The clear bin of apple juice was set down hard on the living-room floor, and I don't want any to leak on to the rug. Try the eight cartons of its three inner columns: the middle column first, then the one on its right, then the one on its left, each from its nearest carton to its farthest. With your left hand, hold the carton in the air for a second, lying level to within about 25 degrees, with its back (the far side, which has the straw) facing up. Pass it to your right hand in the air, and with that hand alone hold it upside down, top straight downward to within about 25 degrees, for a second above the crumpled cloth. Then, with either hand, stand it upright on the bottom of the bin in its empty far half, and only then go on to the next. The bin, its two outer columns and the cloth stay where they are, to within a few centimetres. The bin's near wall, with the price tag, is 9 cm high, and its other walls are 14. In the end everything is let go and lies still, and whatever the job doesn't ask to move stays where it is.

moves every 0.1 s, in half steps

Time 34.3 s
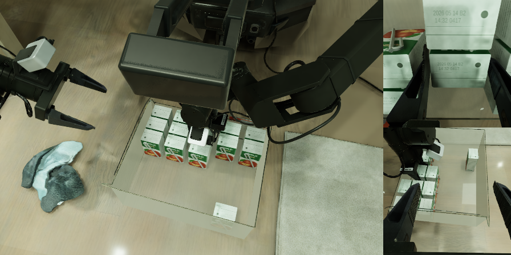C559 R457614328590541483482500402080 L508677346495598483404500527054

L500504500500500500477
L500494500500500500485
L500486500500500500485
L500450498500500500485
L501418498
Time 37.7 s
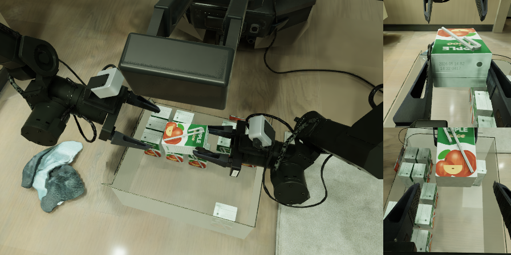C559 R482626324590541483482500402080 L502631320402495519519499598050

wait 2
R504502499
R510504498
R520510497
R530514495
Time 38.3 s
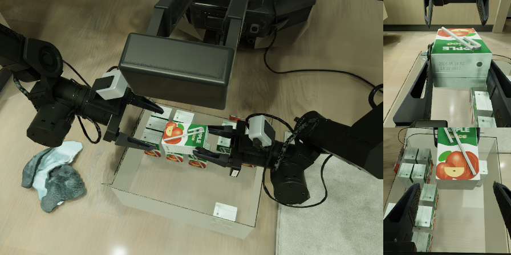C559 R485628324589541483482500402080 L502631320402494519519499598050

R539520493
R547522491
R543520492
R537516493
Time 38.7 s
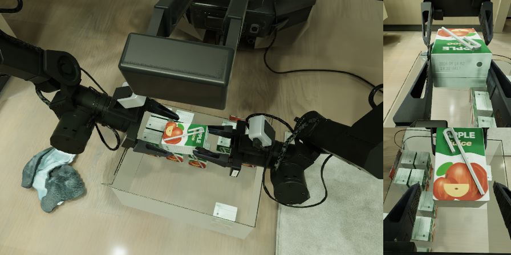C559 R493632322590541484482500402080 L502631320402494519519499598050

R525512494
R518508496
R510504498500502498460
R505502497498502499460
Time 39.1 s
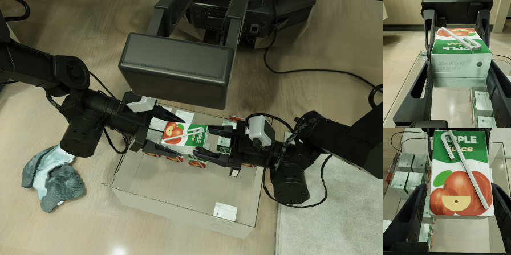C559 R496634321590541483481500402059 L502631320402494519519499598050

R502500500498500500469
R500500500500500500485
R502498500500500500485
R502498500500500500485
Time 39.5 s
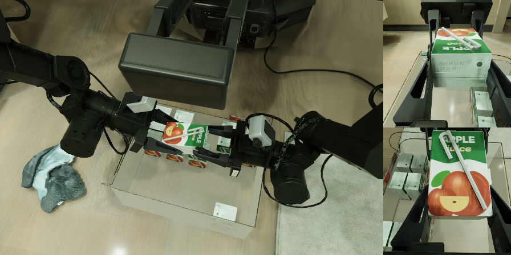C559 R496634321590541482481499402051 L502631320402494519519499598050

L500500500500500500531
L502500500500500500531
R492498502 L504502499500500500522
R484496502 L504508501
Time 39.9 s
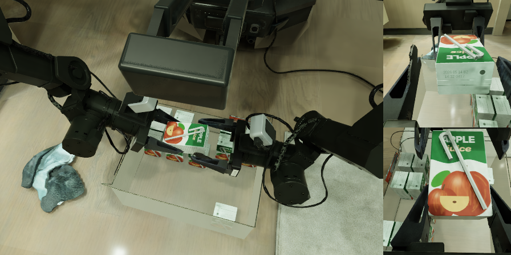C559 R496634322590541483481500402051 L502629320402492519519500598079

R451498503500500510490 L502508501
R427496503503500520490 L502508501
R391494499506502542490 L502510501
R368496496508502562490 L502506500
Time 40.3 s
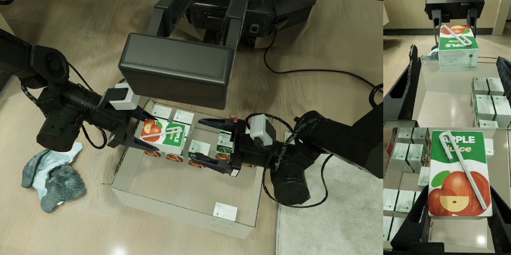C559 R480636324579560486482501402051 L502629320402492519519500598079

R355488495509500572490 L500504500
R353486494511500573490
R352486490509502574490
R352488490510502576490
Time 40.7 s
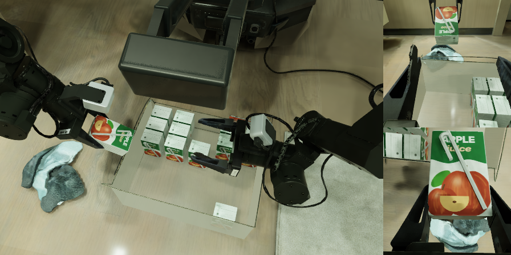C559 R452635325538592494482501402051 L502629320402492519519500598079

R353488494512500575490
R353488494512500575490
R353490494510502576490
R355494495512502575490
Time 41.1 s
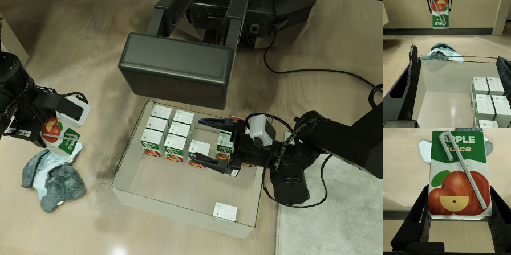C559 R423634325486599503482500402051 L502629320402492519519500598079

R375520501511500565490
R394548504510500553490
R430556508508500535490
R453546511506500523490
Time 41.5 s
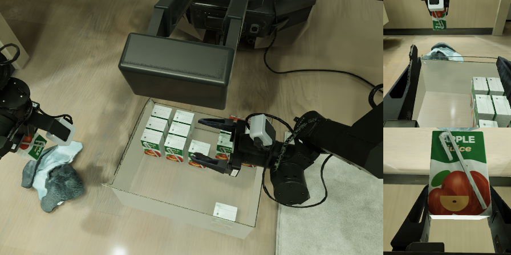C559 R406642326458590509482501402051 L502629320402492519519500598079

R476522502501500512490
R485504499499502506490
R492496500
R491494498
R491494498
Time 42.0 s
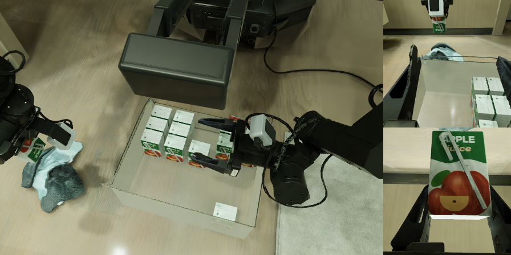C559 R405645326455589509482501402051 L502629320402492519519500598079

R491494498
R494494499
R496496499
R498496499
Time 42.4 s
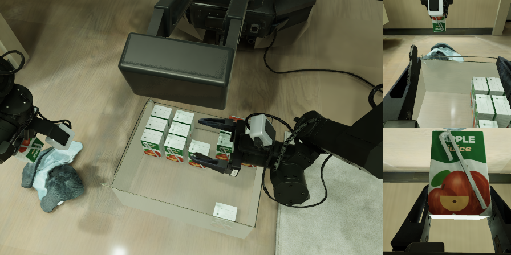C559 R404644326454589509482500402051 L502629320402492519519500598079

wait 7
R508484498499500496490
R518470498498500492490
R548452493494500473490
R574446491492498457490
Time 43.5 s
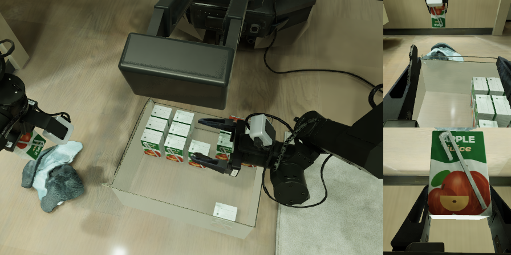C559 R409638325464593507481500402051 L502629320402492519519500598079

R599460493489498443490
R616484495486500433490
R628502503486500425490
R628508505488498425490
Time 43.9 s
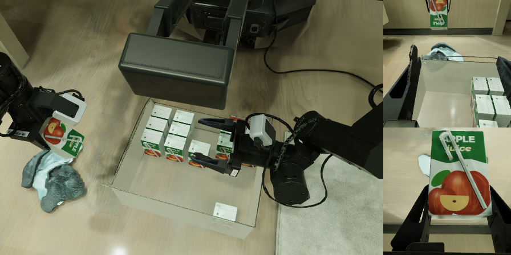C559 R429634323504600498481499402051 L502629320402492519519500598079

R628508503486498425490
R630510502486500423490
R631512506488498423490
R632514512490498424490
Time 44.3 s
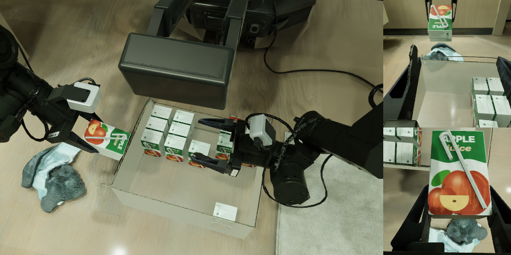C559 R457634322559580486481497402051 L502629320402492519519500598079

R632512510490498422490
R634510510487498421490
R626508509490498430490
R622504510492496438490
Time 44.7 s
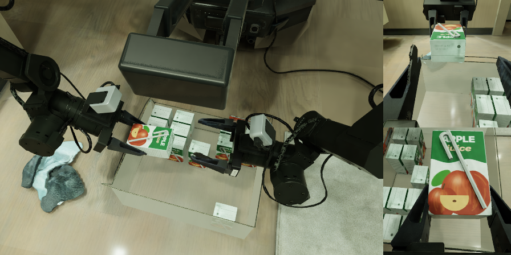C559 R480636322589542481480498402051 L502629320402492519519500598079

R606492504494496458490
R590486497496498476490
R562480494497498486490
R544482496498498490490
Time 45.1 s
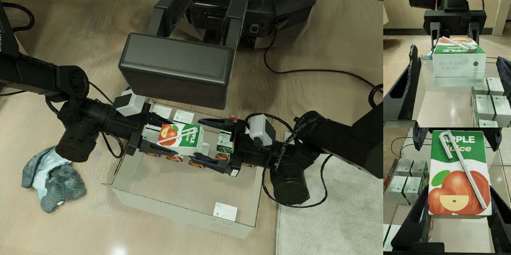C559 R494635321594530481481499402051 L502629320402492519519500598079

R525490500
R515492503
R509494504
R509494504
R509494504
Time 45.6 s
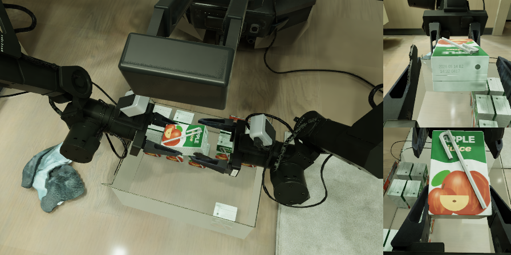C559 R496635321594529482481499402051 L502629320402492519519500598079

R507494504
R505496503
hold
hold
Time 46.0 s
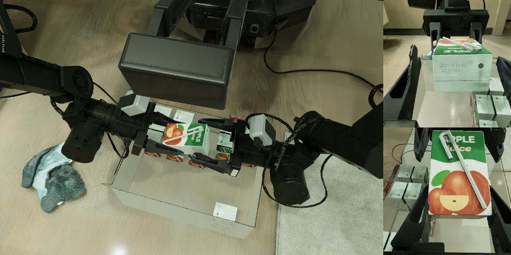C559 R497634321594528482481499402051 L502629320402492519519500598079

hold
hold
L500500500500500500460
L500500500500500500460
L500500500500500500469
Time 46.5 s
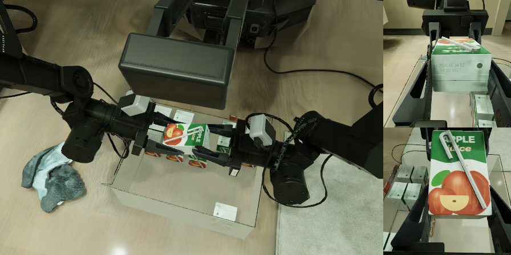C559 R497634321594527482481499402051 L502629320402492519519499598051

L500500500500500500485
L500500500500500500486
L500500500500500500486
R498500500500500500531
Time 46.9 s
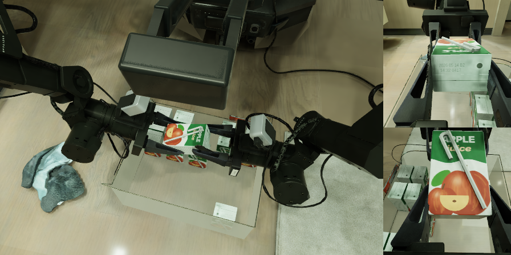C559 R497634321594527482481499402051 L502629320402492519519499598050

R496500501500500500531
R476498504500500502522
R458494506 L500496500
R427484511502502508500 L497498495506496490490
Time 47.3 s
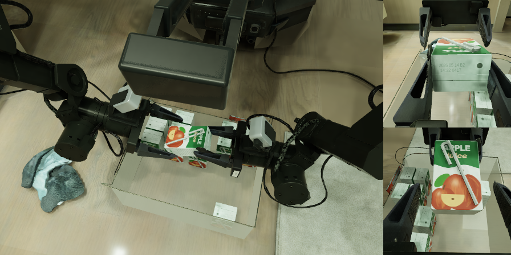C559 R493631322595525482482500402080 L502632320402496518518498598050

R405476514502502510500 L498504490511492479490
R402468513501502512500 L497512480521482460490
R410466511502502516500 L498520476532476443490
R418464511502500516500 L498520474533470441490
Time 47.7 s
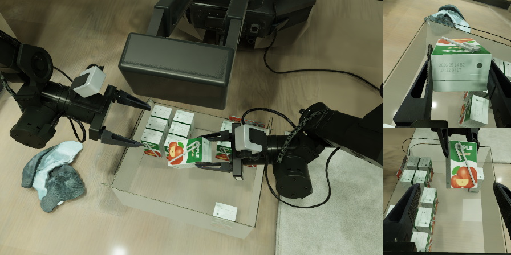C559 R478625324594529482482499402080 L502637316403522508504480598050

R418464509502500516500 L497518472533466441490
R418464509504502518500 L496520474532460443490
R417464507502502518500 L496518474528456446490
R435474503501502514500 L494518473525452449490
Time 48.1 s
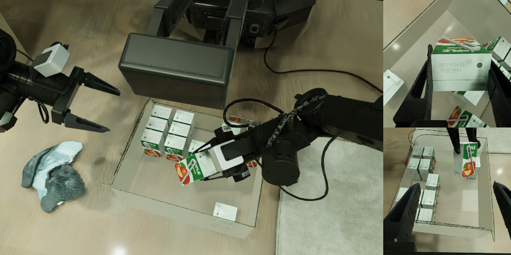C559 R462616328592537483482499402080 L504644310426566490458466584050

R451486501503502514500 L493520471523448449490
R473496500502500510500 L491520469518444453490
R487500499503500505500 L492524473514442454490
R494502499 L490526476508440455490
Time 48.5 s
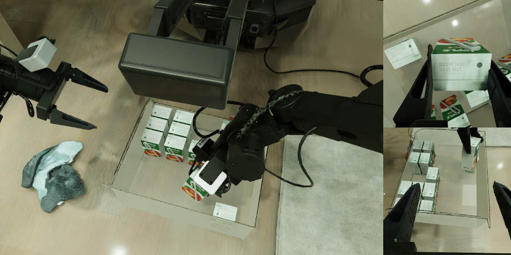C559 R458614328590540483482500402080 L505650303462589474418481554050

R496504499 L490526474504440454490
R496504499 L489518480502454467490
R496504501 L488512484501468477490
R496504501 L495504489499484488490
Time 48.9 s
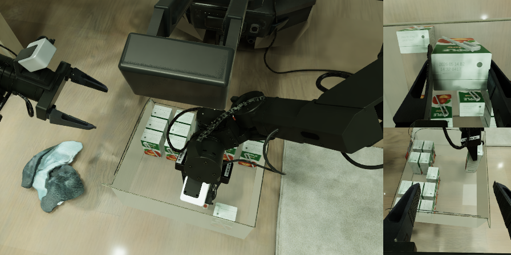C559 R458614328590540483482500402080 L504654301491595469404500529050

R496504501 L497500495499494496490
hold
hold
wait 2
L500514500
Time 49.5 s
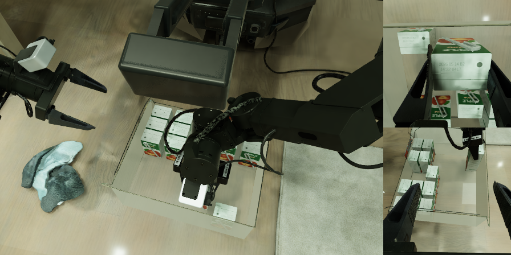C559 R457614328590541483482500402080 L503654300492595469404501528050

L500528498
L503562493
L503588493498500499490
L508594492
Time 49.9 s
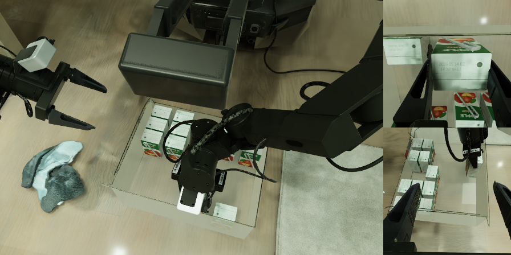C559 R457614328590541483482500402080 L502665300491594469404499527050

L506584492
L505560488
L501538487
L502524489
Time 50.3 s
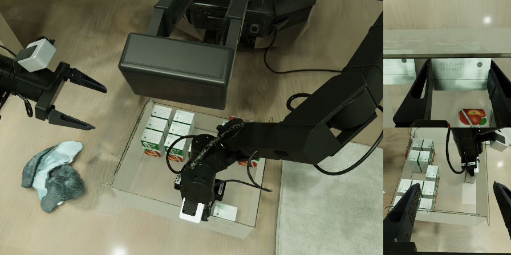C559 R457614328590541483482500402080 L503676299492594468404501527050

L503518493
L503510497
L505506497
L505504497
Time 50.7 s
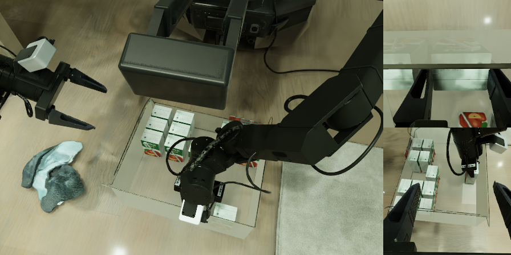C559 R457614328590541483482500402080 L503677298492594468404501527050

L505504497
L505504497
L505504497
L503502497
hold
L500500500498500500514
L500496498498500500509
L502482501500500500505
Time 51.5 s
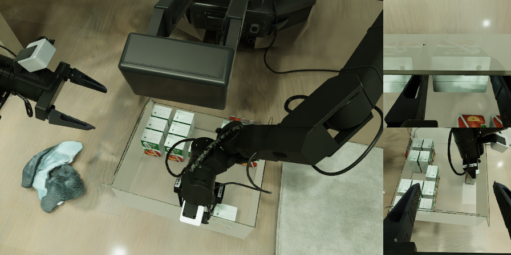C559 R457614328590541483482500402080 L502677297491594467403500526060

L503468505
L503440512
L500418518
L502434561508502498500
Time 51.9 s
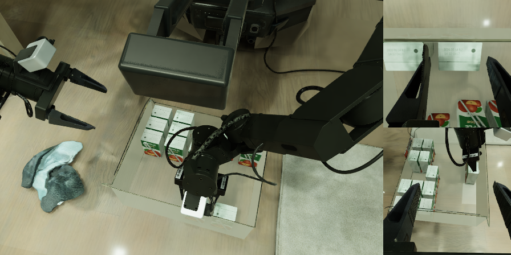C559 R457614328590541483482500402080 L503665299492594467403500525058

L505458598512502497500
L509488635518506496500
L510500656521508495500
L510508648519506493500
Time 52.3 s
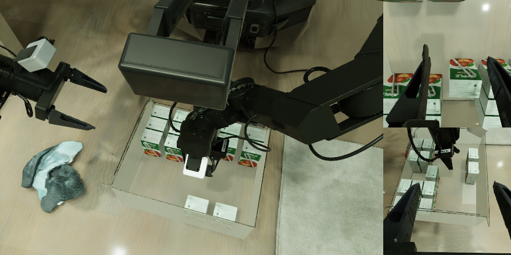C559 R457614328590541483482500402080 L505662322493597477403500526058

L509510634515506494500
L506514585509506496500
L505516546505504497500
L504512518
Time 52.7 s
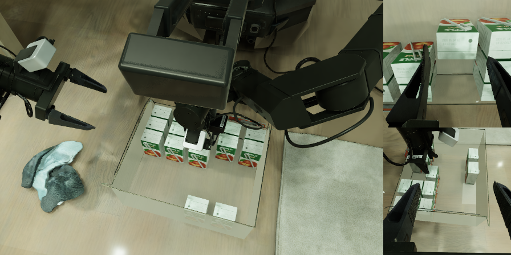C559 R457614328590541483482500402080 L505664337495598483404500529058

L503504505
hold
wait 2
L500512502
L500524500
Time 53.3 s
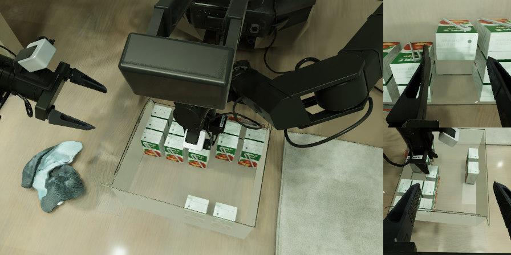C559 R457614328590541483482500402080 L505665337495598483404500528058

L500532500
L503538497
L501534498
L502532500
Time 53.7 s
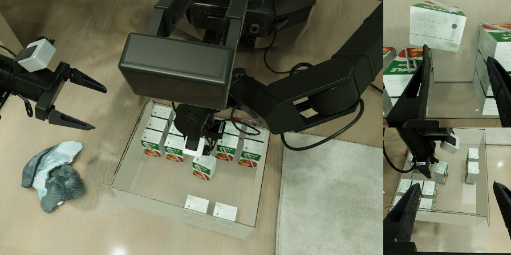C559 R457614328590541483482500402080 L505671337495598483404500527058

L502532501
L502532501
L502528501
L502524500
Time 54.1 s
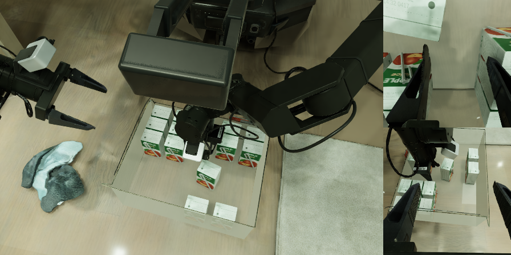C559 R457614328590541483482500402080 L505676336495598483404500527058

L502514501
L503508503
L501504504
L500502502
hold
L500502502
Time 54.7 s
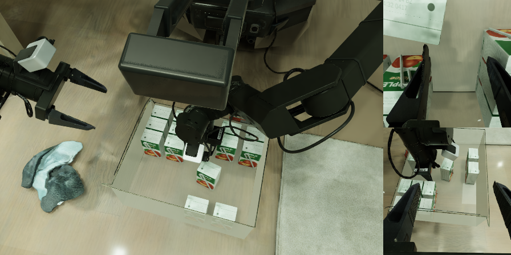C559 R457614328590541483482500402080 L505677336495598483404500527058

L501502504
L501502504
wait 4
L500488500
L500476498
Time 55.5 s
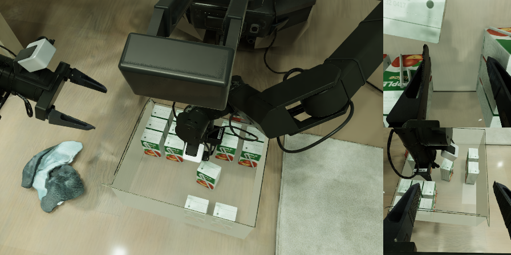C559 R457614328590541483482500402080 L505677337496598483404500528058

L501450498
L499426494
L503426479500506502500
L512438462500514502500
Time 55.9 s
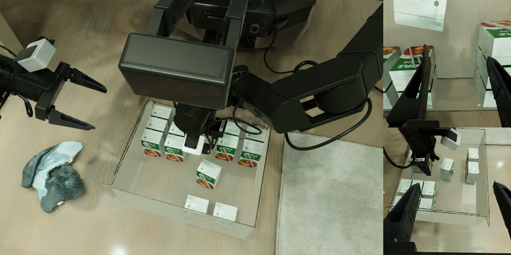C559 R457614328590541483482500402080 L506665335494599484405500532058

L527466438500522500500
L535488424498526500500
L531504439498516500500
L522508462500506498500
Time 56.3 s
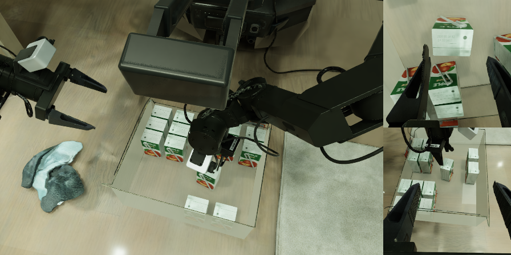C559 R457614328590541483482500402080 L511663324492598484410500544058

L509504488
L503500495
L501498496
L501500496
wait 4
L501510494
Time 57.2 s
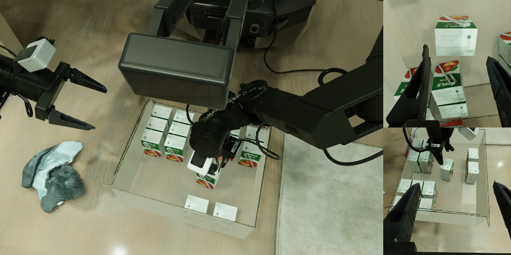C559 R457614328590541483482500402080 L511664323492599485411500546058

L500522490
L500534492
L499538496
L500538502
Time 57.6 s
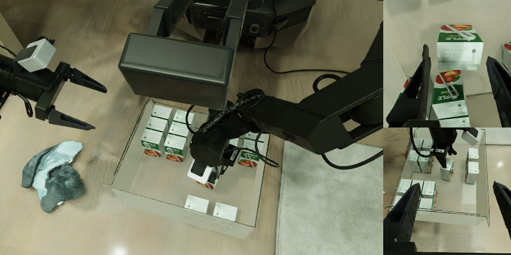C559 R457614328590541483482500402080 L511669321492598484411500545058

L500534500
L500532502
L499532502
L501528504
